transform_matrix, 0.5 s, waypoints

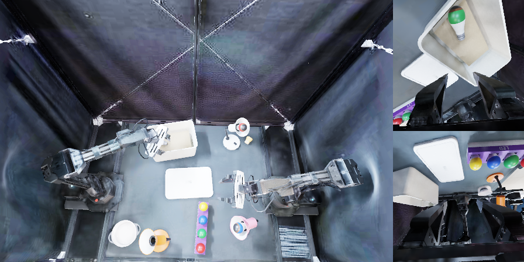R -18 -125 224, 7 65 -76, -100 10 -1, 61. L 198 141 199, 19 -26 -95, 87 -41 29, 51. Camera -219 6 1230, 44 -1 -90, 2 -100 3
right matrix: -0.071 -0.995 0.070 -0.018 -0.758 0.099 0.645 -0.125 -0.649 -0.007 -0.761 0.224; gripper: 0.061
left matrix: 0.464 0.865 0.190 0.198 0.874 -0.412 -0.257 0.141 -0.144 0.286 -0.947 0.199; gripper: 0.051

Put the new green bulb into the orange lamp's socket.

right matrix: -0.071 -0.995 0.069 -0.018 -0.759 0.099 0.644 -0.125 -0.647 -0.007 -0.762 0.224; gripper: 0.062
left matrix: 0.667 0.730 0.149 0.115 0.743 -0.634 -0.216 0.098 -0.063 0.254 -0.965 0.194; gripper: 0.052
